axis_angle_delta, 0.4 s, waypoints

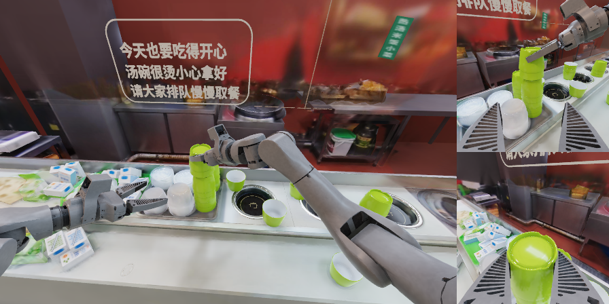R 704 130 307, 68 55 -49, 62 -78 -1, 89. L 528 279 266, 71 -59 -38, -64 -77 0, 119. Base. Camera 59 23 734, 84 -1 -54, -1 -100 0

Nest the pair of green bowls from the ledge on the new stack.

right position: 0.1 0.1 -2.9; rotation: 0.03 0.96 0.28 1.1; gripper: 7.5
left position: 0.0 0.0 0.0; rotation: -0.47 -0.13 0.87 0.9; gripper: 12.0
base: -0.1 -0.1 0.0
